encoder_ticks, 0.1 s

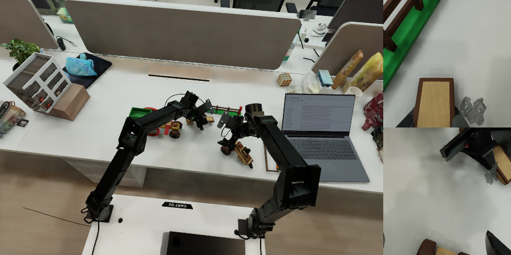R joints 8 93 69 -43 -32 -54, 351 -162 111, 22 58 -79, 93 -36 0, 88. L joints -32 145 120 -26 25 29, 488 -90 15, 24 -66 -71, -94 -34 0, 31. Camera -101 -41 888, 52 3 -85, 9 -100 2
2142,3105,2833,1558,1682,1428,88,1680,3702,3415,1756,2330,2383,31

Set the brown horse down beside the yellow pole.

2142,3105,2833,1558,1682,1428,89,1680,3699,3415,1754,2330,2384,0
